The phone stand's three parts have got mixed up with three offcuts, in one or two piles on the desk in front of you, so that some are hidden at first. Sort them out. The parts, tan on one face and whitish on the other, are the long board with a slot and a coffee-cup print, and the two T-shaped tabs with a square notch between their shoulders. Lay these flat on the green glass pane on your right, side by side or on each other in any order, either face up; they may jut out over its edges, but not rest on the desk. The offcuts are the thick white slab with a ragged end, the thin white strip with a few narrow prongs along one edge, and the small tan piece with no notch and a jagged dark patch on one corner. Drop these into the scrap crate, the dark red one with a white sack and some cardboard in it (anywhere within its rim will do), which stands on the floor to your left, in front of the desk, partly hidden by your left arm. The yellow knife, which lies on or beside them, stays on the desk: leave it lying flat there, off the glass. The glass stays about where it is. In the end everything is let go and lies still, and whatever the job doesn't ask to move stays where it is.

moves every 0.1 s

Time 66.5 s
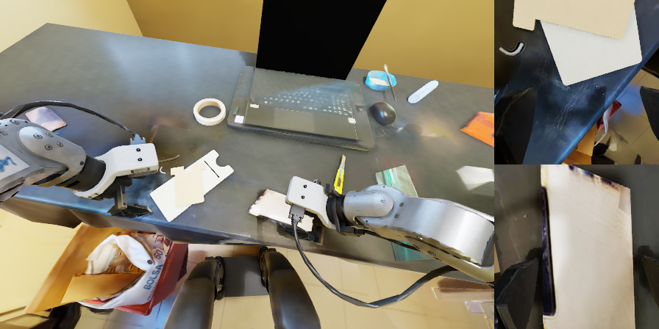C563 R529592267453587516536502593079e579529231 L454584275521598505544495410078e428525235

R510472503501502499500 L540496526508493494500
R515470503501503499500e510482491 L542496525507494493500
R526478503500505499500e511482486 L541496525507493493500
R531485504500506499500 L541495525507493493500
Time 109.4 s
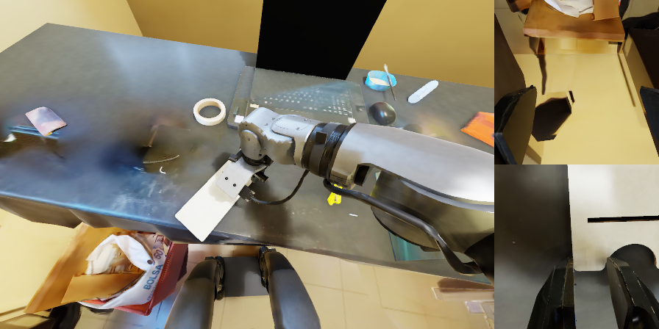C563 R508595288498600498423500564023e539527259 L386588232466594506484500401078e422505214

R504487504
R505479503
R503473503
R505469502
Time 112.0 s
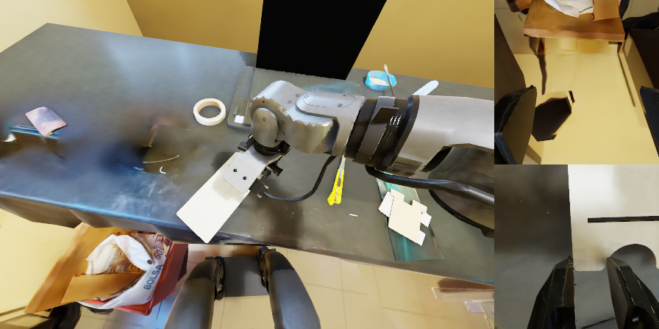C563 R513583287500600498423501564023e548520260 L386588232466594506484500401078e422505214

R499498503
R499498502
R499497503
R499497502
R499498503
R499498503
R499498503
R499497502
R499498502
R499498502
R500498502
R508498497500507500490
R516498492500513500490
R524498487500519501490
R525499483500521501490
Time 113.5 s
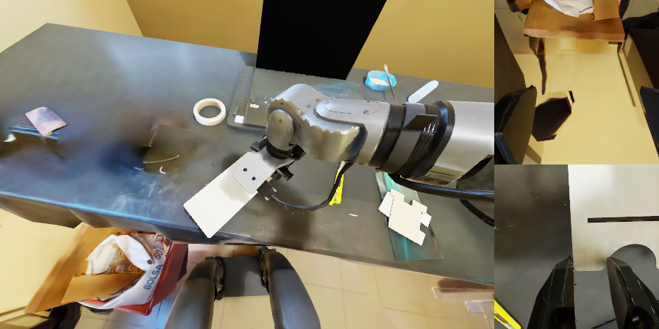C563 R520583285500600498435502576023e554520259 L386588232466594506484500401078e422505214

R525498484500522501490
R524498484501522501490
R525499484501523501490
R526498484501523501490
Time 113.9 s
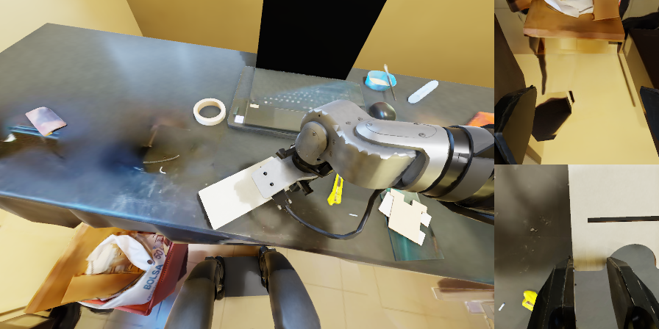C563 R530583279500600498458501591023e563520254 L386588232466594506484500401078e422505214

R525498484501522501490
R525498484501522501490
R526498485500522500490
R526498485500522500490
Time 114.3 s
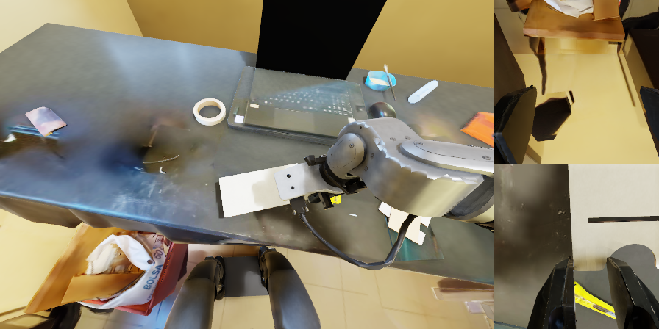C563 R538582274500600498482502598023e570520249 L386588232466594506484500401078e422505214

R526498485501522500490
R527498485501522500490
R526498485501522501490
R527498486501522501490
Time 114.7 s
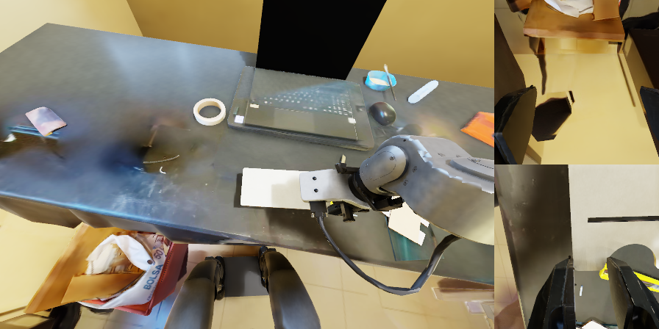C563 R548582268500600498508502600023e576520242 L386588232466594506484500401078e422505214

R527498486502522500490
R527498487502522500490
R527497487502522500490
R527497487501522500490
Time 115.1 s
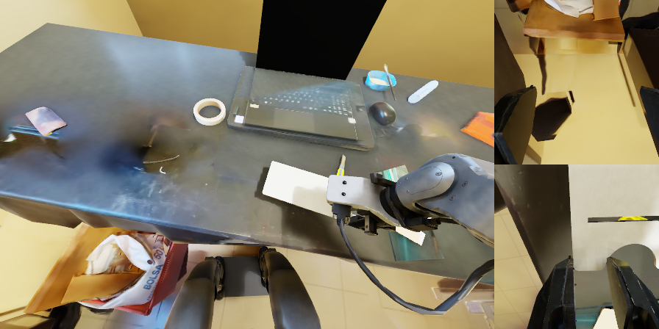C563 R559582261499600498538502592023e581519232 L386588232466594506484500401078e422505214

R528497488502522500490
R528497488502522500490
R529497487501523500490
R530496489502523499490
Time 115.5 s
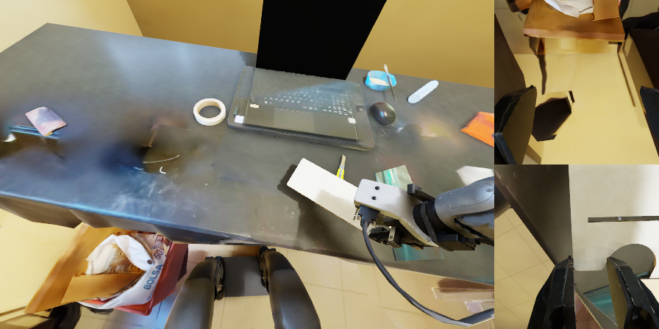C563 R567582256499600498559502581023e584518224 L386588232466594506484500401078e422505214

R530497489502523499490e505498476
R531497488502522499490e504498477
R531497489502522499490
R531497489501522499490
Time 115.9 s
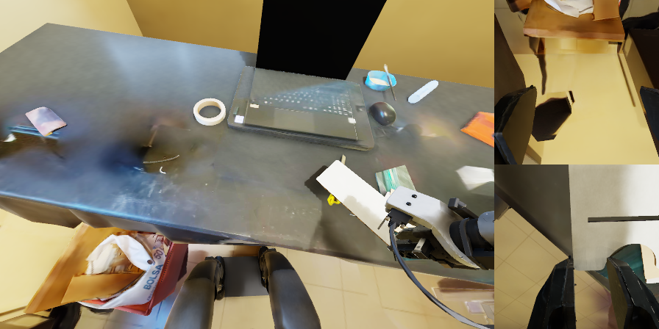C563 R578582249499600498581502559023e585517215 L386588232466594506484500401078e422505214

R532496490502523499490
R531498487502523499490
R532498486501523499490
R532498487501522498490
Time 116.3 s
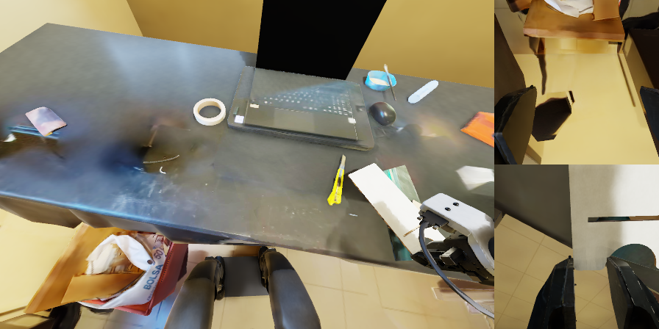C563 R586582245498600499592502538023e585516210 L386588232466594506484500401078e422505214

R532499486500522498490
R530502484500522499490
R525509486499517499490
R519517488499512499490
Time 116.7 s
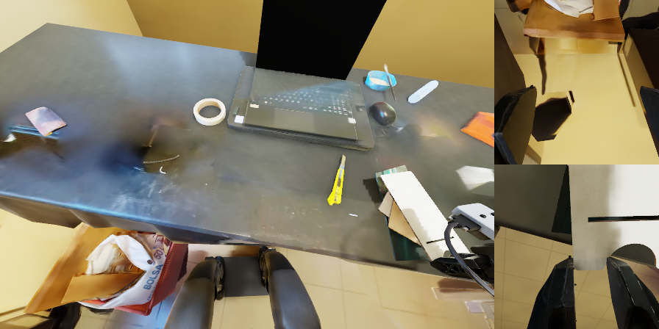C563 R596583241499600501599501514023e585518207 L386588232466594506484500401078e422505214

R512521490498506498490
R509522491498502497490
R509514491497500497515
R507507492497500497515
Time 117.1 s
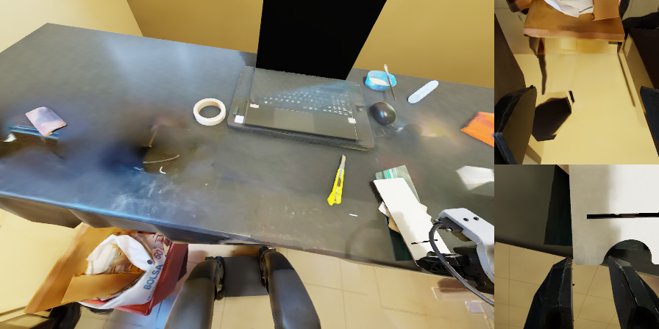C563 R597590241497600502600503509031e584522207 L386588232466594506484500401078e422505214

R507502492497500497511
R507500493498500497500
R506500492498500498500
R506500492498500498500
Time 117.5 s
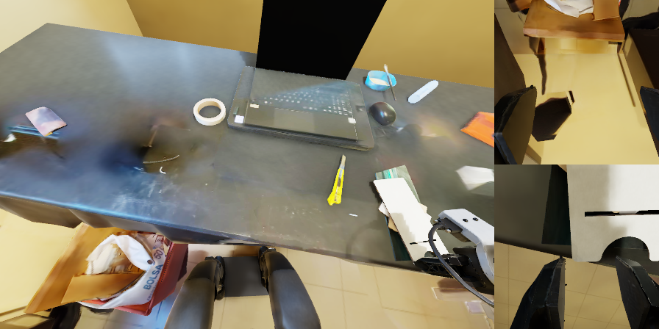C563 R597590241497600502600503509037e584522207 L386588232466594506484500401078e422505214

R506500493498500498500
R506491494498500497540
R506481493497500497540
R504471493497500498529
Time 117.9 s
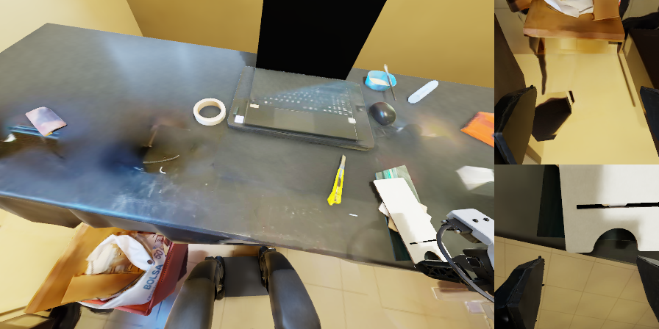C563 R598586240500600501600500509073e585520207 L386588232466594506484500401078e422505214

R502466496498500499510
R501476497
R501489497
R502497497
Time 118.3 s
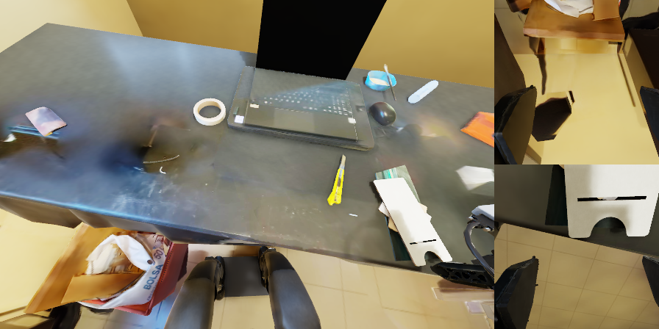C563 R598579240499600501600501509079e585515206 L386588232466594506484500401078e422505214

R503499495
R503499495
R503499495
R503500495
R504500495
R504499495e500493500
R504500494
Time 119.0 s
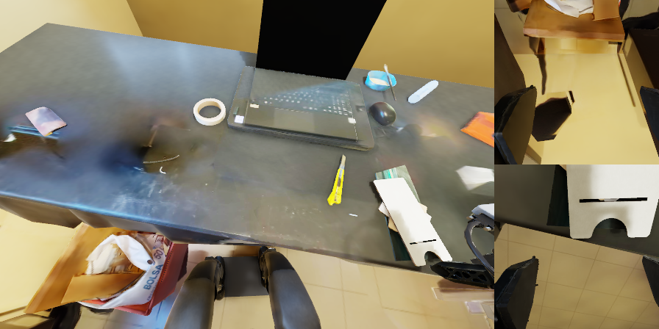C563 R598579241499600501600501509079e585515206 L386588232466594506484500401078e422505214

R503500494
R503501494
R504501494
R504501494
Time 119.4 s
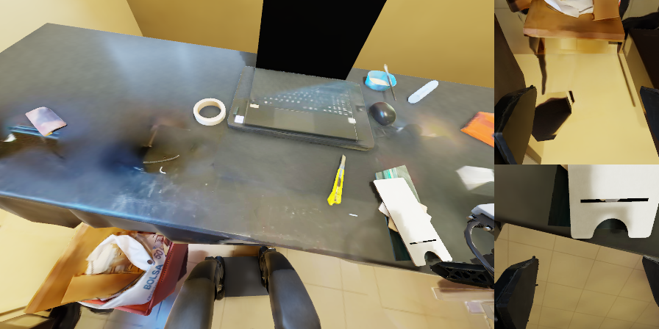C563 R597579241499600501600501510079e585514206 L386588232466594506484500401078e422505214

R504500494
R504500494
R504500494
R504500494
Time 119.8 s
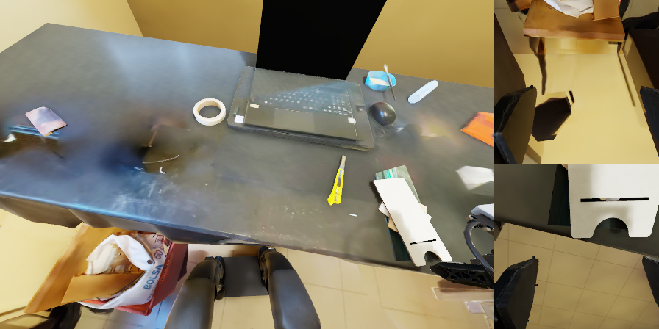C563 R598579240499600501600501510079e585514206 L386588232466594506484500401078e422505214

R504500495
R504500495
R504500494
R504500494
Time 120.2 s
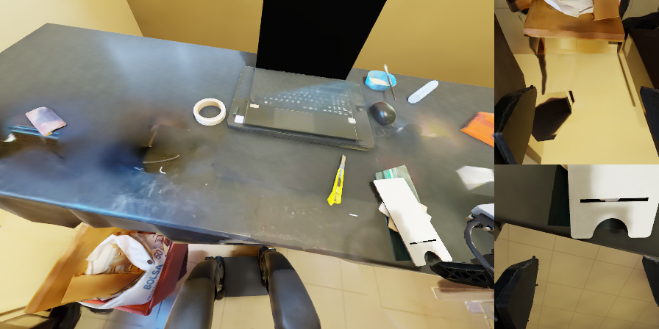C563 R598579241499600501600501510079e585514206 L386588232466594506484500401078e422505214

R504500494
R504500494
R504500494
R504500494
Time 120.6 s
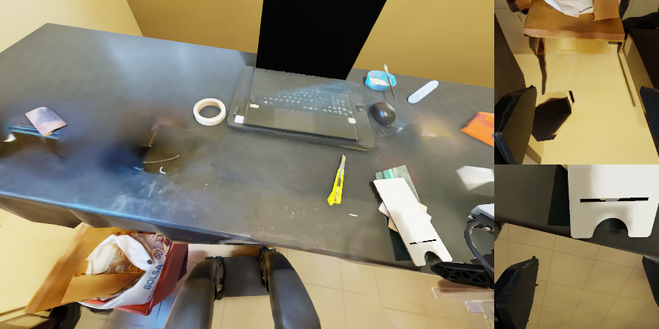C563 R598579240499600501600501510079e585514206 L386588232466594506484500401078e422505214

R504500494
done
